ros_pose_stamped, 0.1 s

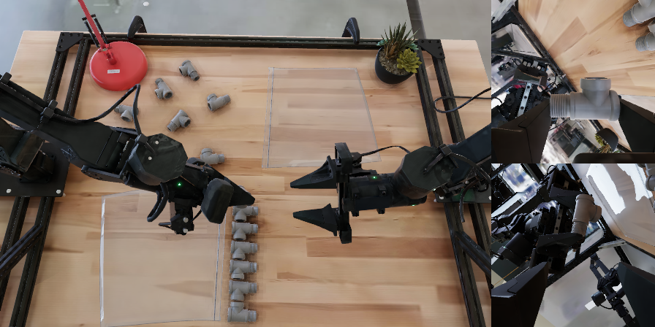R -109 -78 173, -8 99 -14, -58 -16 -80, 59. L -90 18 140, -6 -87 -49, 57 38 -73, 53. Camera -289 18 749, 39 -1 -92, 1 -100 1
right_pose: {position: {x: -0.1091, y: -0.0780, z: 0.1732}, orientation: {x: -0.727, y: 0.203, z: 0.228, w: 0.615}}
right_gripper: {position: 0.0585}
left_pose: {position: {x: -0.0897, y: 0.0185, z: 0.1397}, orientation: {x: 0.272, y: 0.820, z: -0.487, w: 0.128}}
left_gripper: {position: 0.0530}

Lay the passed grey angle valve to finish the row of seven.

right_pose: {position: {x: -0.0958, y: -0.0998, z: 0.1760}, orientation: {x: -0.749, y: 0.113, z: 0.177, w: 0.629}}
right_gripper: {position: 0.0591}
left_pose: {position: {x: -0.0747, y: 0.0169, z: 0.1227}, orientation: {x: 0.234, y: 0.906, z: -0.351, w: 0.024}}
left_gripper: {position: 0.0120}
